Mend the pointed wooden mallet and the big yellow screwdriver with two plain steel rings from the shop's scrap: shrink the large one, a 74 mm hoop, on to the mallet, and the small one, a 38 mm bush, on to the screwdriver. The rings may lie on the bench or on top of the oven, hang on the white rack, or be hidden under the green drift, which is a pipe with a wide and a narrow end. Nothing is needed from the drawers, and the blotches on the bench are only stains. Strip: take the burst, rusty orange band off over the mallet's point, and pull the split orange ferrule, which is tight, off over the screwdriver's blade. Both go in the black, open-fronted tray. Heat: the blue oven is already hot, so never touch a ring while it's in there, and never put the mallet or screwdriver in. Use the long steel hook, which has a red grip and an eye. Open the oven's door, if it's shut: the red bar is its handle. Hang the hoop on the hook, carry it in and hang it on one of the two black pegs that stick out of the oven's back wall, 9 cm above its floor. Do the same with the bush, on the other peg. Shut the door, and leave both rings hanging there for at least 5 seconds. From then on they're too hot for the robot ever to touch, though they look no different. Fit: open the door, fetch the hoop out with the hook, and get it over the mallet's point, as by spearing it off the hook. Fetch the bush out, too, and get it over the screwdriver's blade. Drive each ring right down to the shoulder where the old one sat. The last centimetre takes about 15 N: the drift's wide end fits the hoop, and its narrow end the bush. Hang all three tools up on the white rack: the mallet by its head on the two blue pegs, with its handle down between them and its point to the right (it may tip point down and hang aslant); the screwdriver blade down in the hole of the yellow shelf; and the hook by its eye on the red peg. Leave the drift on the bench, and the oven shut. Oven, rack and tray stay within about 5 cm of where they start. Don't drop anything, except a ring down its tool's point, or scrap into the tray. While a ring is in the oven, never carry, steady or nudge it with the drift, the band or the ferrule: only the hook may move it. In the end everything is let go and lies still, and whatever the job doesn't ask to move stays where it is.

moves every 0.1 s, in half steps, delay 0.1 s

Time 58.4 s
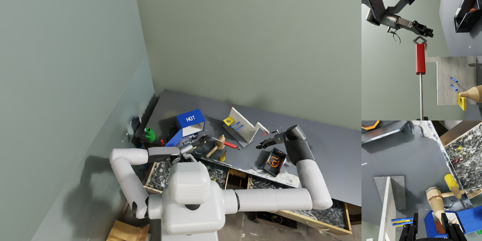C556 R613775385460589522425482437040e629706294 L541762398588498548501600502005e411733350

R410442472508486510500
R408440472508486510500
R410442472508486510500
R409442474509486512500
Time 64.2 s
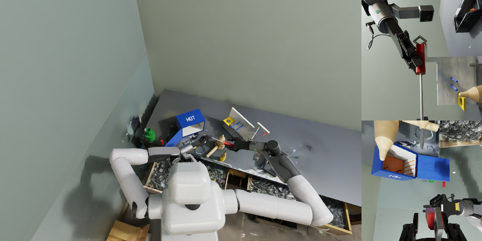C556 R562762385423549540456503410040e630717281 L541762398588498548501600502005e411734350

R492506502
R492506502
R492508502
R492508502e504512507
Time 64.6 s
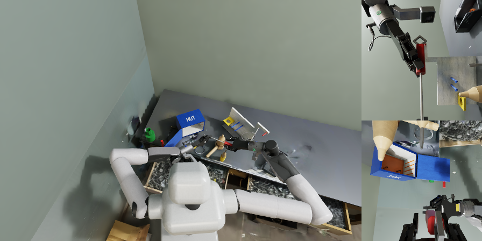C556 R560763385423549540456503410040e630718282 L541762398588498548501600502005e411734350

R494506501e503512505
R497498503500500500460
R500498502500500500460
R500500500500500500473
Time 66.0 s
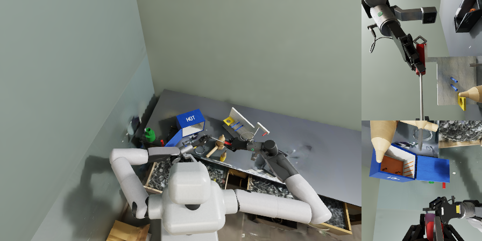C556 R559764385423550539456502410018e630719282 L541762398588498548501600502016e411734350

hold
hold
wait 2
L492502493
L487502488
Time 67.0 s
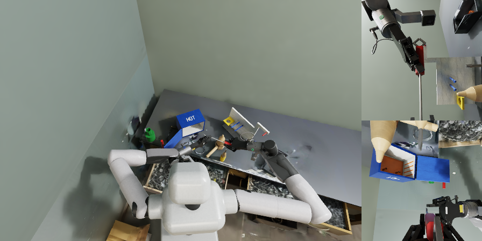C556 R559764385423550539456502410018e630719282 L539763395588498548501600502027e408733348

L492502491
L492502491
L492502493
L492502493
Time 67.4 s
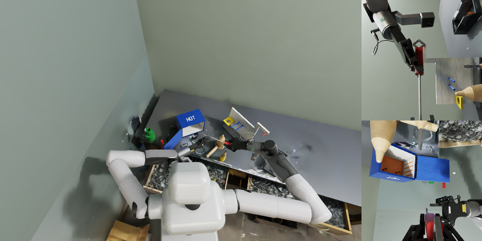C556 R559764385423550539456502410018e630719282 L537763393588498548501600502027e407733347

L492502493
L492502493
L493502495
L495502495
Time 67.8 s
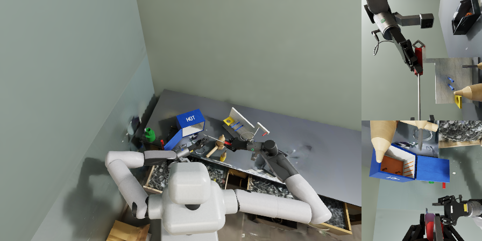C556 R559764385423550539456502410018e630719282 L536764392588498548501600501027e405733346

L494502493
L494500493
L492502493
L492502493
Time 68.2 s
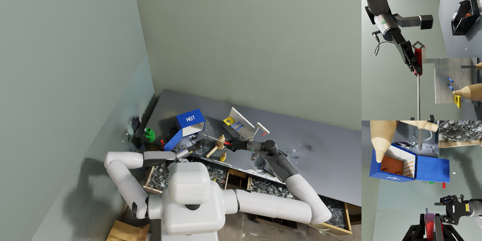C556 R559764385423550539456502410018e630719282 L535764391588498548501600501027e404733345

L493502495
L495500497
hold
hold
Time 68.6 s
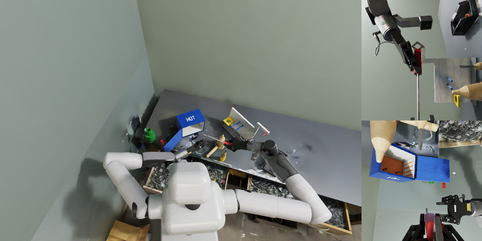C556 R559764385423550539456502410018e630719282 L534764390588498548501600501027e403733344

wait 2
L494524511490496500500e500508498
L475584536464488502500e499528496
L455654557437478503500e500550490
L438690554425472502500e499562484
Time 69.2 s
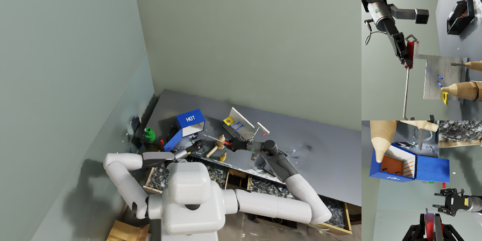C556 R559764385423550539456502410018e630719282 L530775395585508552501599483027e403736343

L439680531430474498500e500560482
L458624513454482497500e499542486
L482556504482492500500e501520494
L496514501
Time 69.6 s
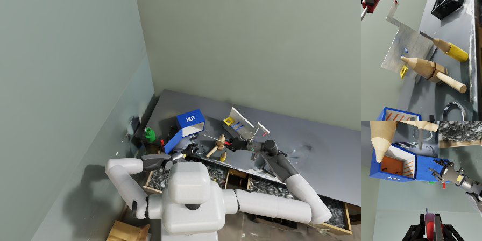C556 R559764385423550539456502410018e630719282 L520805400577529557507584447027e403746341

hold
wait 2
L498506509496498501500e502502502
L491518535491490506500e509504506
L483532565482480512500e519508514
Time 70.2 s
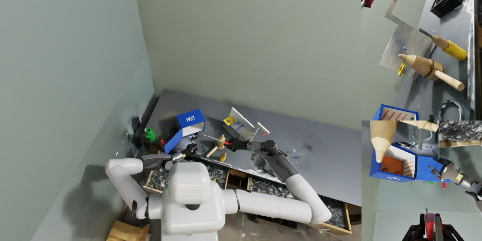C556 R559764385423550539456502410018e630719282 L520807402575532558508583444027e404747341

L479540582472472514500e526510519
L475546587462466514500e533514522
L477548574453464510500e540514524
L484544550444464504500e542514524
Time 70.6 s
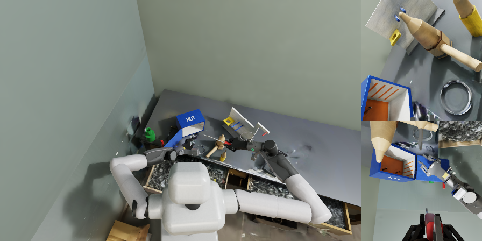C556 R559764385423550539456502410018e630719282 L514817417557554561513567427027e409749345

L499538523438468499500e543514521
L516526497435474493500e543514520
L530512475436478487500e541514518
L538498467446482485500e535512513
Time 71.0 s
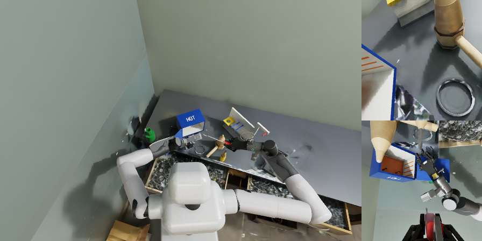C556 R559764385423550539456502410018e630719282 L514825419547579540532527409027e417751349

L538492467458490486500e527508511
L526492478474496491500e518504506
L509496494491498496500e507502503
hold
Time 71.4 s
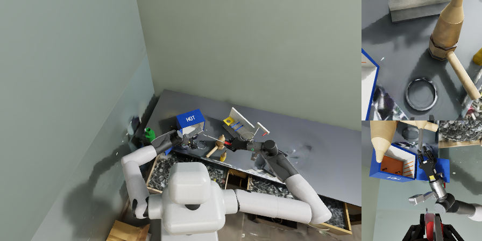C556 R559764385423550539456502410018e630719282 L520824413551583522539501408027e422753351

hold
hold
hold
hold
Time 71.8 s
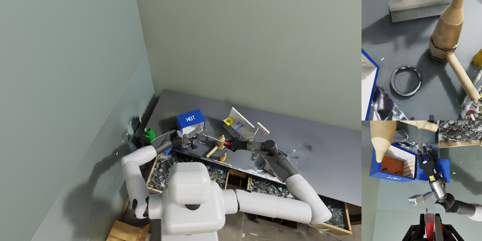C556 R559764385423550539456502410018e630719282 L520824413551583522539500408027e422753351

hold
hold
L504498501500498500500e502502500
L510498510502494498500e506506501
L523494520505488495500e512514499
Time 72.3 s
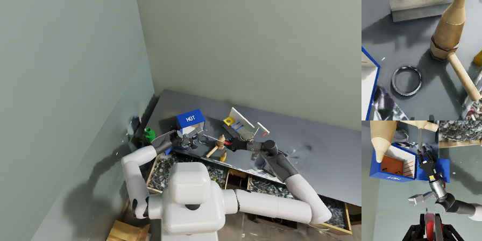C556 R559764385423550539456502410018e630719282 L520824414551583523540500409027e423753351

L529492529509482492500e518522498
L533492532510478490500e522526497
L532494536508472488500e525530495
L528496535506468489500e529534494
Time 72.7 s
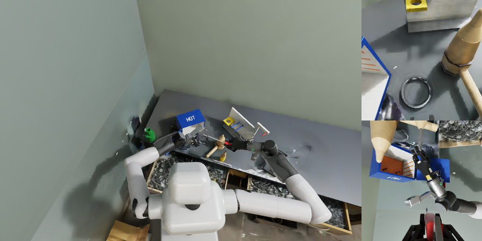C556 R559764385423550539456502410018e630719282 L525822420552578536553504416027e426757350

L519498533504466491500e531534491
L512502528502466491500e531534491
L505504523501464494500e530532489
L497510515499466496500e530530489
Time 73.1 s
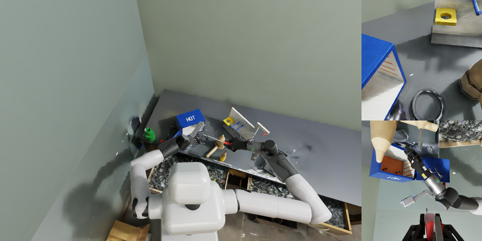C556 R559764385423550539456502410018e630719282 L527822427545573551573503432027e432764348

L497512507497470497500e526528488
L493514504496474499500e522522489
L494510501496482499500e519516492
L496506499496490499500e511510496
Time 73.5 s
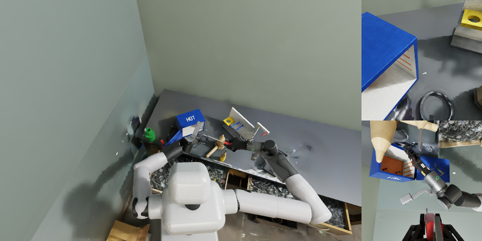C556 R559764385423550539456502410018e630719282 L526824429534574558586501449027e436769346

Le505504497
hold
hold
hold
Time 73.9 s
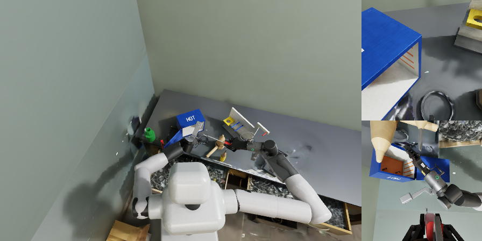C556 R559764385423550539456502410018e630719282 L525825429533575558587500451027e438770346

hold
L506510509
L509518514
L510520518
L510518520
L510518520
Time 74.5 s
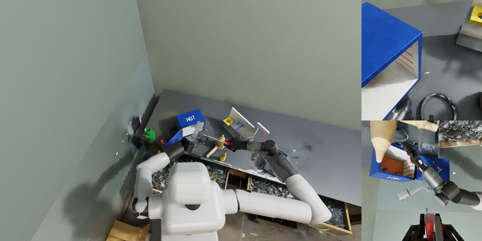C556 R559764385423550539456502410018e630719282 L527829432533575558587499451027e441770347

L510520518
L510520518
L508516517
L506506509502500500473
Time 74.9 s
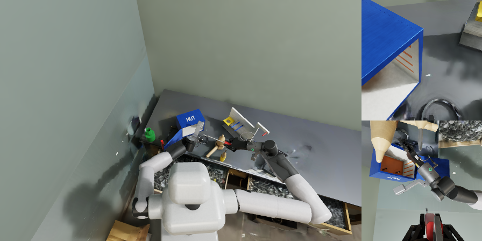C556 R559764385423550539456502410018e630719282 L528833435533575558587499452027e445769347

L501500504502500500473
L500500500500500500484
L500500500500500500495
L500500500500500500495
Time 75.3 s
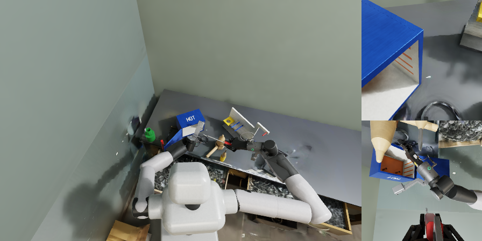C556 R559764385423550539456502410018e630719282 L529833436533574558588500452006e446769348

L500500502500500500495
L500460502
L500420500
L503390505
L503390505
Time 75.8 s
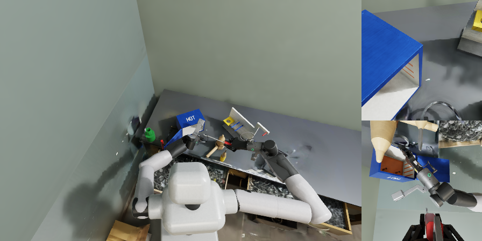C556 R559764385423550539456502410018e630719282 L529824435532575558588500452006e444767349

L503432505
L503472505e494484509
Le495490505
L497494505
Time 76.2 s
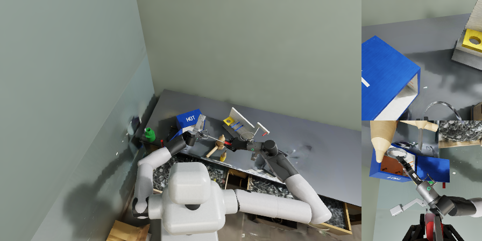C556 R559764385423550539456502410018e630719282 L529814435533575558587499452006e443764351

L497496503
L498496502
hold
hold
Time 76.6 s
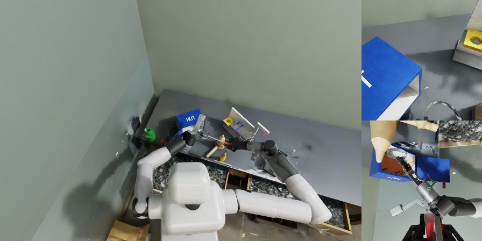C556 R559764385423550539456502410018e630719282 L529813436532575558588500452006e442764351

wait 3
L502506491494500493495e493504497
L507518474480498474495e477514487
L510522453463496451495e458528474
L504510444453494432495e440538459
L498478451454490420495e432540451
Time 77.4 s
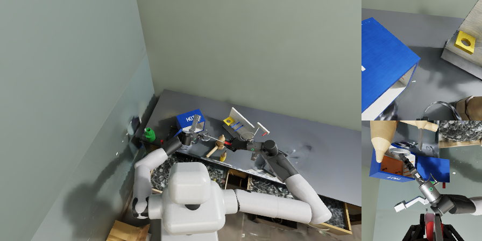C556 R559764385423550539456502410018e630719282 L532815428552573544584468455006e436767347

L480448472460484418495e429536445
L465430489470482425495e437528446
L457432501479484441495e449520454
L464456504488490464495e469512470
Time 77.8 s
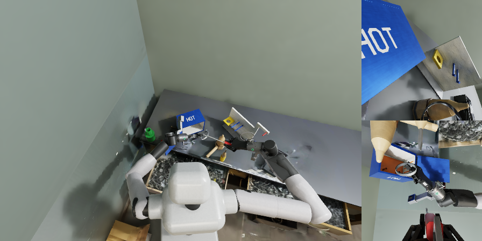C556 R559764385423550539456502410018e630719282 L529803423582544535554419477006e424773338

L482484504495496485495e487506486
hold
hold
hold
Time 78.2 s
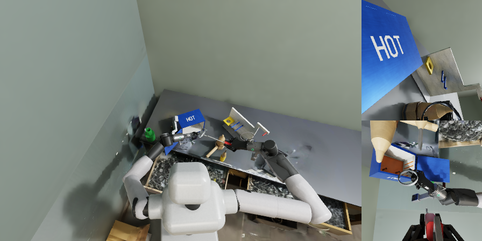C556 R559764385423550539456502410018e630719282 L526799424586536536545413481006e420774334

hold
L501478477495502485495e490510484
L496416431484510452495e473526450
L475364403479514429495e460534425
L460382427486510442495e465526432
L475450467495504477495e482512465
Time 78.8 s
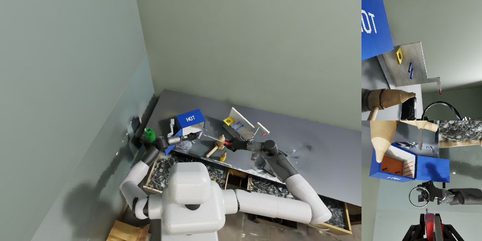C556 R559764385423550539456502410018e630719282 L524780410596507527510401490006e416778326

L492492491
hold
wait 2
R489498506
R480496512498500498490
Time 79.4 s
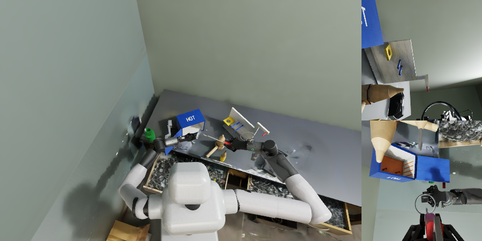C556 R559764386423550540455502411018e630719283 L522776408597501526504400491006e414780323

R472494514
R470492514498498500490
R476494511
R476494513
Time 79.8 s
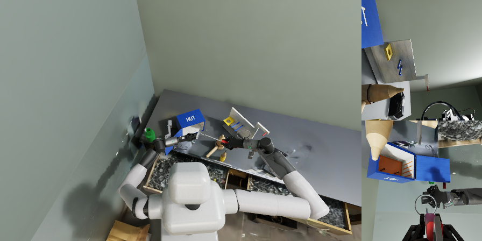C556 R554764388423551538456500410018e631721287 L522776408597502526504400491006e414780323

R474496514
R470496512 Le509510494
R481486506 Le511510494
R492474502 L504496499
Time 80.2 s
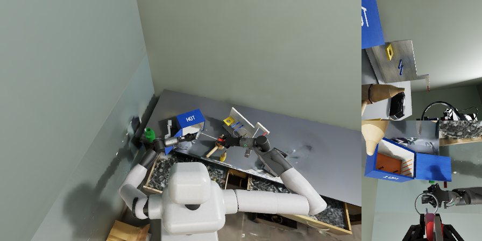C556 R550763390423551538456500410018e632723291 L522776408597502526504401491006e415780322

R498472502
R498484502
R500494500
L500500502500500500521
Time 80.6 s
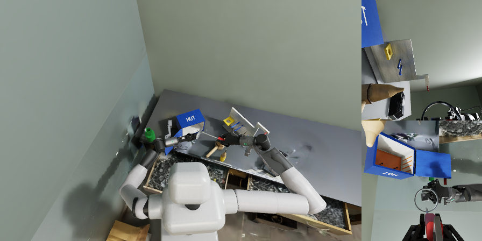C556 R549760391423551538456500410018e632723292 L522776408597502526504400491006e415781322

L500500500500500500521
L498502500500500500516
hold
hold
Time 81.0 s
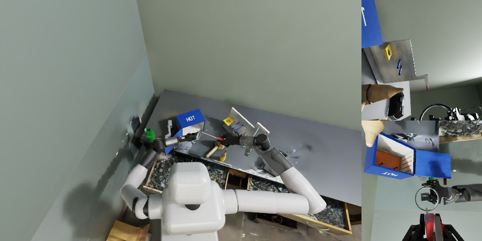C556 R549760391423551538456500410018e632723292 L522776408597501526504401491025e415781322

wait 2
L490500500
L482500502
L476500503
L478500503
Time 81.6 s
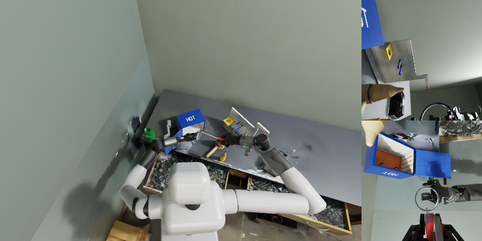C556 R549759391423551538456500410018e632723292 L520776408597501526504401491025e415780321

L482500504
L486496503500498500533
L488492502500498500533e501504494
L490490500500500500521e503506495
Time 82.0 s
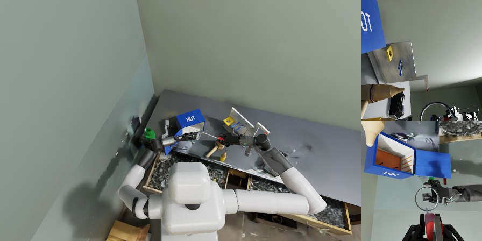C556 R549759391423551538456500410018e632723292 L517775408596502526504400491045e413780321

L494488499500502500505
L496490499
L494490501
L494490501
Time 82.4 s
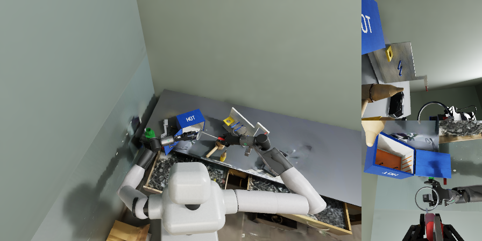C556 R549759391423551538456500410018e632723292 L515774408597502526504400492057e413780320

L494490499
L494490499
L492490500
L494490501
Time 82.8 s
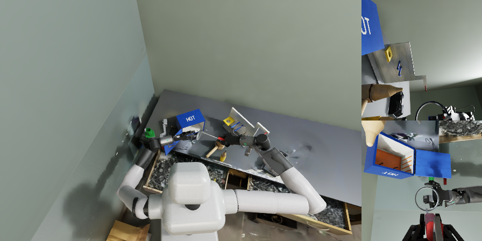C556 R549759391423551538456500410018e632723292 L514773408597502526504400492057e412780320

L494490501e503504497
L494490499e503504495
L496488499
L496490499
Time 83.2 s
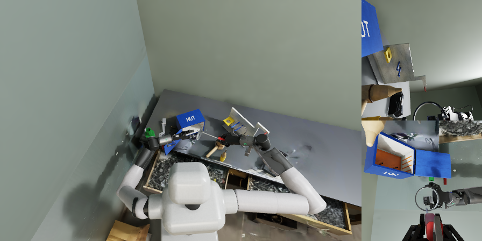C556 R549759391423551538456500410018e632723292 L512771409597502526504400491057e412780320

L496494499
L498496500
hold
hold
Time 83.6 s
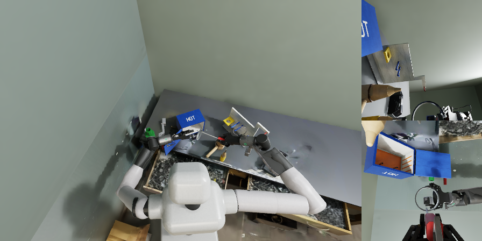C556 R549759391423551538456500410018e632723292 L512771409597502526504400491057e412780320

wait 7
L488504502503496503500e496502491
L456518515512486516500e482500475
L411532531521472532500e466498456
L366534541528462547500e453492441
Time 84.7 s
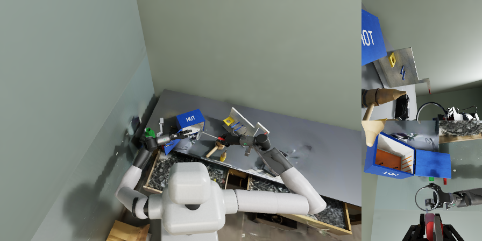C556 R549759391423551538456500410018e632723292 L506773411594509533514402485057e409779317

L335524543534456556500e446484430
L320504540540454561500e446476428
L324482529540456561500e449470431
L344462517537464558500e457468440
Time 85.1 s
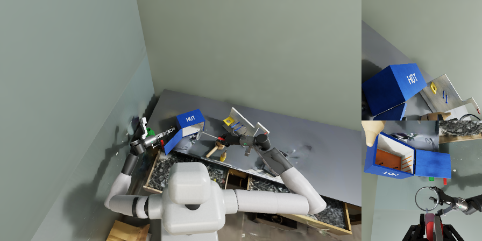C556 R549759391423551538456500410018e632723292 L472776420570531565559424473057e400776305

L383456506530474547500e468472454
L431466500520484526500e480482472
L475488497506494509500e491492488
L496500499
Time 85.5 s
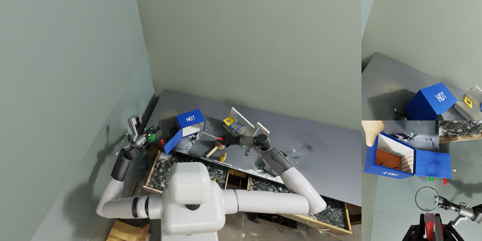C556 R549759391423551538456500410018e632723292 L451769422548534581581449473057e394771296

hold
hold
hold
L495508503500498502500e502502498
L477522517503492503500e501502496
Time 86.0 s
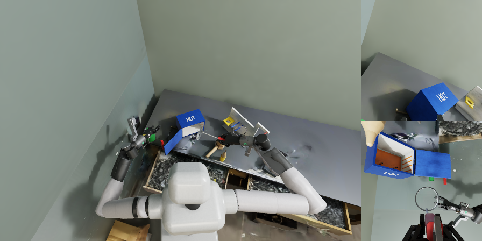C556 R549759391423551538456500410018e632723292 L451769422547534581582449473057e393771296

L458544531507486505500e500502492
L438568538508482510500e501504487
L430586535510482518500e501504485
L428596527513484522500e503504485
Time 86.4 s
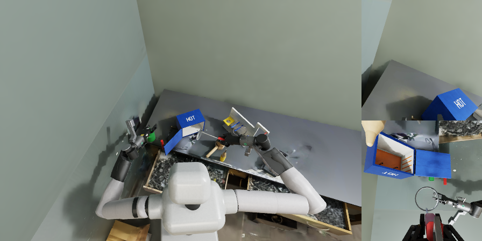C556 R549759391423551538456500410018e632723292 L441777429536531588588457479057e394771295

L436604516512490526500e503504483
L447608503513496532500e503504483
L463604489513502534500e503504485
L479600478509508531500e503504485
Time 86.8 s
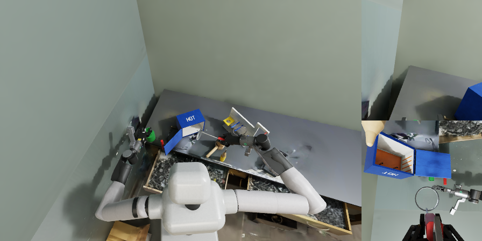C556 R549759391423551538456500410018e632723292 L429795432525526593596480480057e394772292

L492588473506512527500e501502487
L499570476505512522500e502502491
L502548481501508512500e501502494
L500522490e501500496
